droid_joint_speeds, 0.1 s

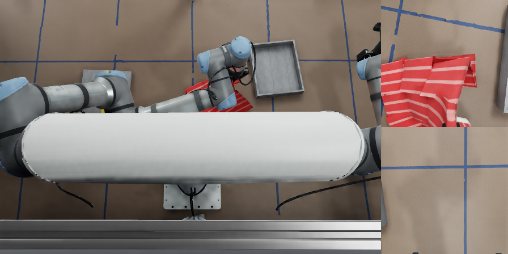R joints 89 -92 104 -103 136 1, 456 -765 250, -6 2 -100, -2 -100 -2, 89. L joints -26 -167 -69 -78 -107 -83, 409 -178 202, 0 0 -100, 19 -98 0, 12. Camera -155 -6 1602, 25 1 -97, -1 -100 -1

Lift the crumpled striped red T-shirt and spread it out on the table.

[0.00, 0.00, 0.00, 0.00, 0.00, 0.00, 0.00, -0.01, 0.11, -0.23, 0.13, 0.00, 0.13, 1.00]
